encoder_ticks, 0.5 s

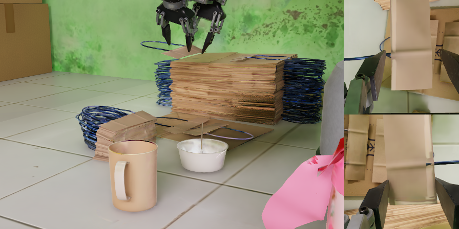R joints 11 54 -75 82 21 -20 -37, 525 -66 214, 18 34 -93, 94 21 26, 47. L joints -1 -46 67 -95 -37 29 15, 497 34 228, 32 -49 -81, -95 -21 -25, 58. Camera -311 948 341, 65 -72 -23, -74 -67 0
2177,2666,1191,2983,2287,1815,1622,47,2042,1529,2806,971,1622,2373,2219,58

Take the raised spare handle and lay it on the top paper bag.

2200,2629,1184,2931,2290,1901,1549,35,2078,1619,2843,899,1659,2327,2198,28
